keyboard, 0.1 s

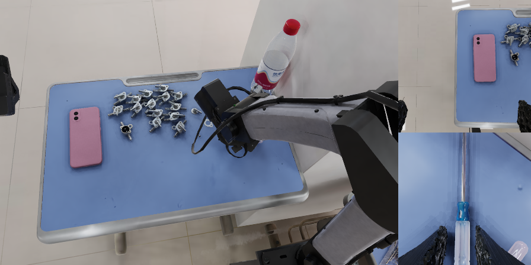R 177 620 333, 39 79 48, 78 -1 -62, 27. L -263 325 203, -10 88 46, 98 2 17, 94. Camera 634, 8 89 45, 100 -9 0

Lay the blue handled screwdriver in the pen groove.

-
